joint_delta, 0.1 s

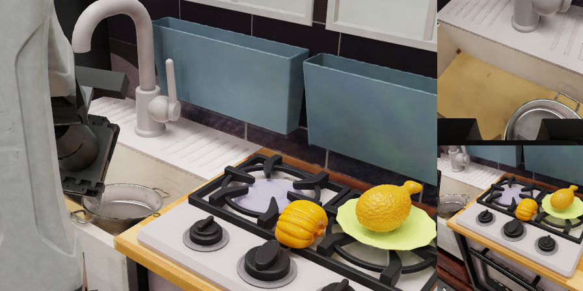R joints 51 103 43 12 13 21, 260 283 -35, 59 36 -72, 45 -89 -8, 21. Camera -146 -274 398, 69 56 -46, 63 -77 0

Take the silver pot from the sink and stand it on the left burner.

R499501509496502501499
